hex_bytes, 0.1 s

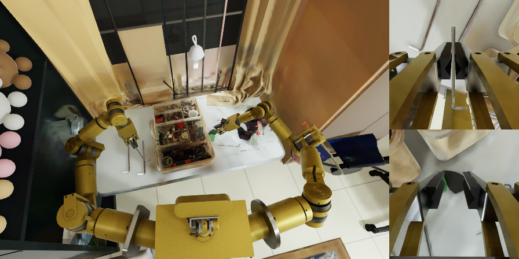R 135 1253 703, -51 84 19, 35 0 94, 26. L -345 1157 543, 1 100 -5, 80 2 60, 4. Camera 1322, 0 87 49, 100 0 0

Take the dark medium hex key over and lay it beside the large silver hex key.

7FE8057F2800800800B268C87148A08187FE8E7FFF
